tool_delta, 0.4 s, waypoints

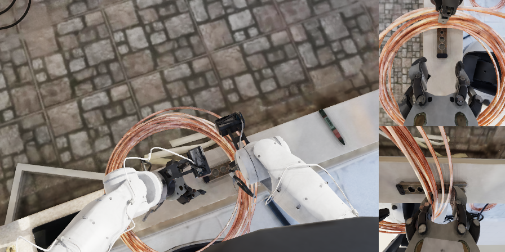R 146 1165 208, -5 98 19, 92 -3 39, 40. L 15 1144 156, 62 74 25, 37 0 -93, 66. Camera 1203, 0 97 25, 100 0 0

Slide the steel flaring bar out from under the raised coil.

R508496476497501499460 L506499534501500499499
